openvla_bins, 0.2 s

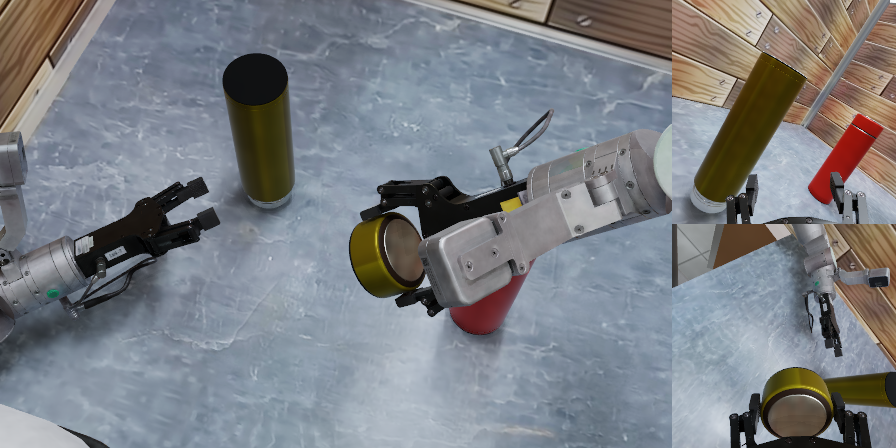R 50 23 645, -72 27 64, -39 -92 -5, 68. L -143 -21 846, 90 -42 9, 29 44 -85, 69. Camera 865, 1 -47 -88

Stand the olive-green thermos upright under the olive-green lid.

133 126 127 129 147 106 98 127 124 146 144 112 132 255
